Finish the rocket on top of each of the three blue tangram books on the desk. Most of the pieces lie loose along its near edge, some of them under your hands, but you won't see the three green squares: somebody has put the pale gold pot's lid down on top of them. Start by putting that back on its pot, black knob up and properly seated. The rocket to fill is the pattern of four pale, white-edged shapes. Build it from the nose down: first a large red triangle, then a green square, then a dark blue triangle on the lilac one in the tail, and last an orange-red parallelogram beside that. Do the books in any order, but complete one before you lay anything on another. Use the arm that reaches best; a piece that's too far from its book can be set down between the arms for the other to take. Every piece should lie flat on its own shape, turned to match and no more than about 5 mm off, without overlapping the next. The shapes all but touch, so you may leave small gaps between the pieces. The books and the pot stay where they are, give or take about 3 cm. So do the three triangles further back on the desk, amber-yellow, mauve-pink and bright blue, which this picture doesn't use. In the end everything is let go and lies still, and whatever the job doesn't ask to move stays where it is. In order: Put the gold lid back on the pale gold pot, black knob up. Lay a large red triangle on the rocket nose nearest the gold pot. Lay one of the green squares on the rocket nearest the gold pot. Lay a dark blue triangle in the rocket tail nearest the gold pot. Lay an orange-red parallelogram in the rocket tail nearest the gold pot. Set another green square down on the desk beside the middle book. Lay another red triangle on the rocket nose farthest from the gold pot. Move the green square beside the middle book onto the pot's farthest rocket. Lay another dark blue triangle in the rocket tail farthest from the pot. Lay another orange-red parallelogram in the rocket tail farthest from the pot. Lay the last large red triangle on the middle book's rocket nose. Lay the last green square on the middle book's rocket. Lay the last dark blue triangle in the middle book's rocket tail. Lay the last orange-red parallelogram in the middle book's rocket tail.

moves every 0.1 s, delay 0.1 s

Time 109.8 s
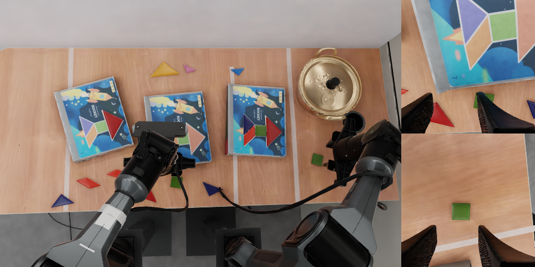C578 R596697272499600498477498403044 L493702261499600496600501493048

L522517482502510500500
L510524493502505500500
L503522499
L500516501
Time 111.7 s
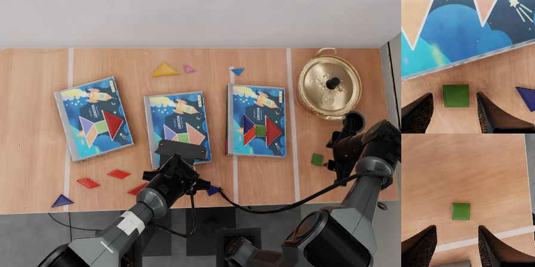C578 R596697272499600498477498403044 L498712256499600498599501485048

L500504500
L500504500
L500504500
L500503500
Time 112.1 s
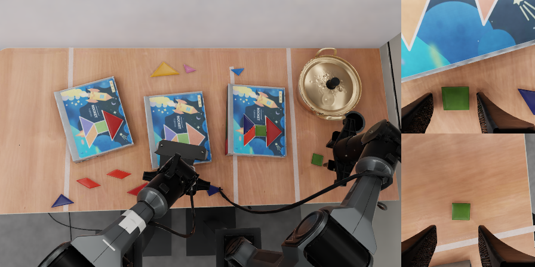C578 R596697272499600498477498403044 L498713256499600498599501485048

hold
hold
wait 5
L500502500500499500473
L500502500500499500473
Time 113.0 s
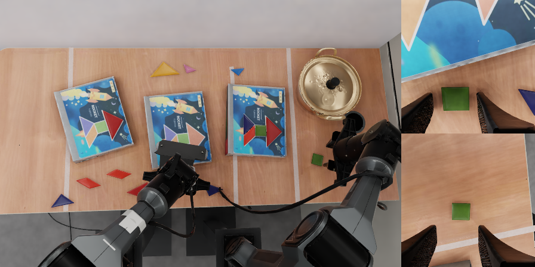C578 R596697272499600498477498403044 L499713256499600499599501485036

L500502500499499500486
L499502499499499500494
L499501499499499500494
L500501499499500500494
L499496499499499500504
L499491499
L496476502499495500500
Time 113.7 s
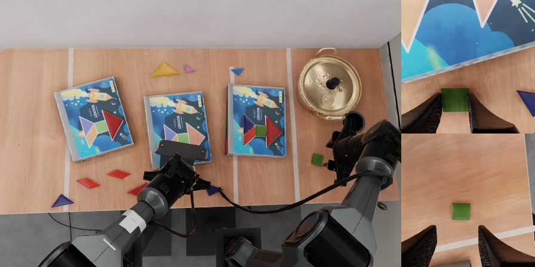C578 R596697272499600498477498403044 L499713256499600499599501485028

L493460506500490500500
L485460514501478499500
L478468519501467499500
L467480525501454499500
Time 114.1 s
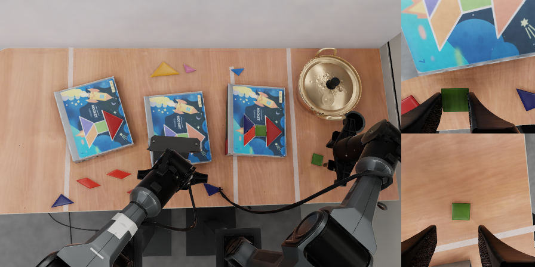C578 R596697272499600498477498403044 L494704260498600497600502505028

L461486529501446499500
L457489533502441499500
L455491535502440499500
L454493535501440499500
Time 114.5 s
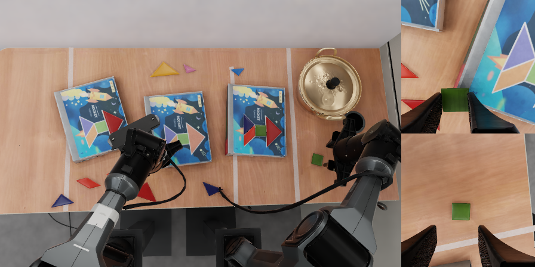C578 R596697272499600498477498403044 L481703268499600497582503557028

L454494535501441499500
L455494534500442500500
L455493535500444500500
L457493533500448500500
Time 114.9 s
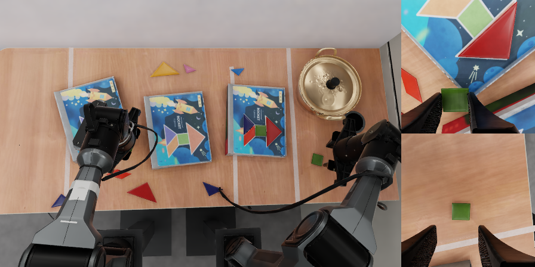C578 R596697272499600498477498403044 L463703281499600496521504598028

L458493531501452500500
L467493525501462500500
L474493520501470500500
L485498512500482499500
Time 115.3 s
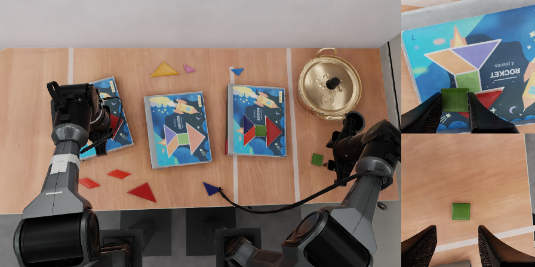C578 R596697272499600498477498403044 L450703290500600496474504597028

L493503507501490499500
L498504504501495499500
L500503504502498500500
L501501503
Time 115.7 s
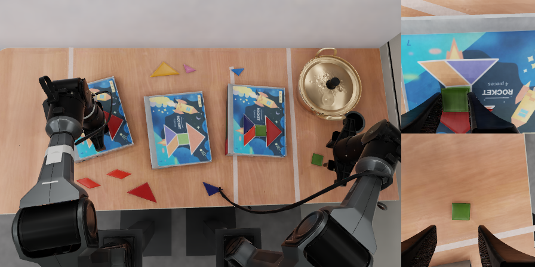C578 R596697272499600498477498403044 L449706291500600494467505594028

L501498503
L501496503
L501495502
L501495502
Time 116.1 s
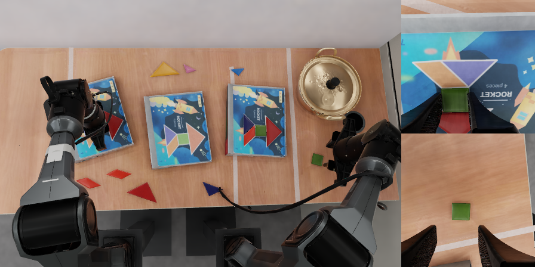C578 R596697272499600498477498403044 L449707291500600495466504594028

L501495502
L501495502
L501495502
L500496502
L500496501
L500497501
L501498501
hold
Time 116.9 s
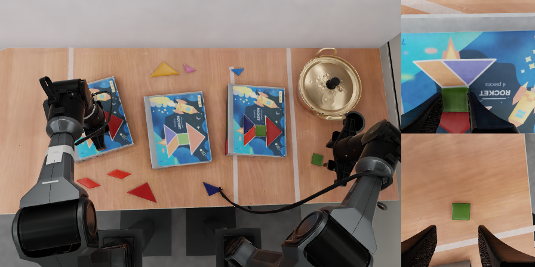C578 R596697272499600498477498403044 L449706292500600496466503594028

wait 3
L501501499500499500500
L502502499
L502504498499498500500
L503506498
L502507498
